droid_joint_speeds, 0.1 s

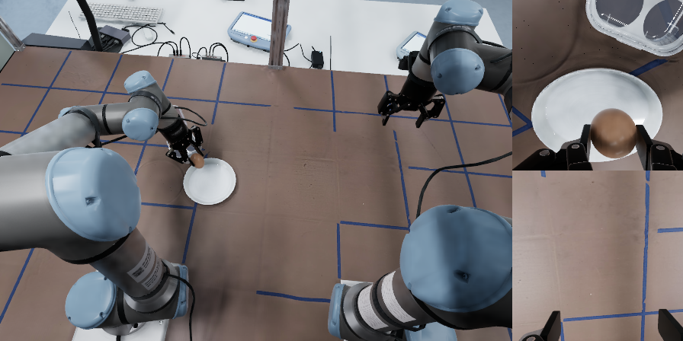R joints 80 -86 91 -90 -95 -8, 515 -354 285, -11 -5 -99, -4 -100 6, 88. L joints -78 -100 -116 -68 72 -45, 457 248 93, -17 -36 -92, 86 -51 4, 42. Camera -18 12 933, 47 3 -88, 9 -100 1

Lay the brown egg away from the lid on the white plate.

[0.00, 0.00, 0.00, 0.00, 0.00, 0.00, 0.00, 0.00, 0.02, -0.02, 0.03, 0.01, -0.01, 0.70]
